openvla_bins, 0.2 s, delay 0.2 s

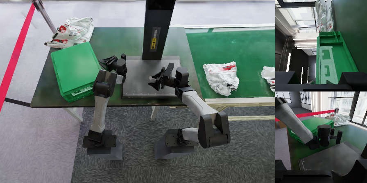R 87 -65 877, -88 -29 39, 45 -78 43, 53. L -267 -208 1022, -78 -55 29, -4 51 86, 28. Camera 914, 1 -47 -88

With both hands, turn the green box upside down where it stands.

128 128 128 128 128 128 190 127 128 128 129 128 128 96
